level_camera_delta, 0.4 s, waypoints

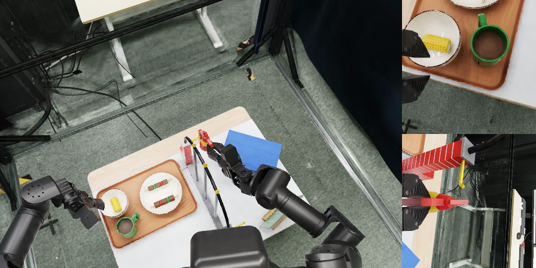R 17 1198 523, -49 51 71, 82 -1 57, 12. L -428 1251 284, 11 99 9, -75 14 -64, 29. Camera 1359, -2 90 44, 100 2 0

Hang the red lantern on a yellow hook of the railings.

R473499489498500500488 L504533501500500500499
